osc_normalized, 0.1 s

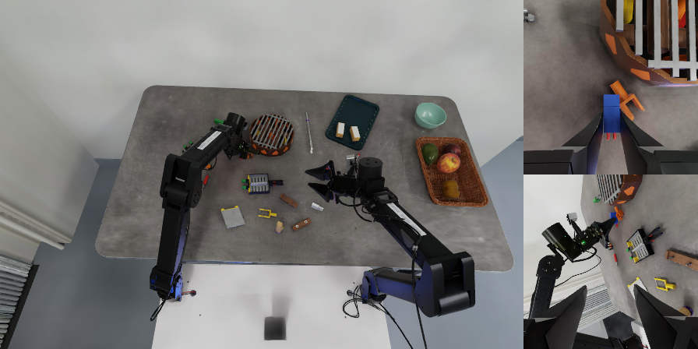R 310 -114 181, 42 81 -40, -32 -29 -90, 51. L 502 111 29, 34 -21 -92, -34 -94 9, 15. Camera -126 47 979, 49 -1 -87, 1 -100 2

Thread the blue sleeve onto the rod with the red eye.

[0.008, -0.002, -0.011, -0.048, -0.066, 0.051, -0.14, -0.047, -0.068, 0.016, -0.039, 0.040, -0.070, 1.00]
